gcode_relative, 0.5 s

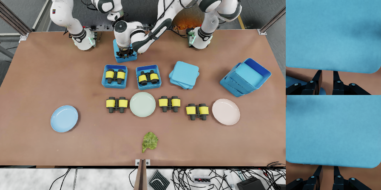R -24 -160 96, 20 6 -98, 23 -97 -1, 24. L 190 -131 97, -21 -6 -98, -23 97 -1, 24. Camera 823 19 936, -33 -1 -94, 0 100 -1

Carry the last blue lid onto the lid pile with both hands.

T1 G91 G1 X32.6 Y49.2 Z2.8 A0.3 B-0.6 C3.7 S24.1
T2 G91 G1 X25.2 Y60.8 Z0.4 A-0.3 B1.2 C4.1 S23.6
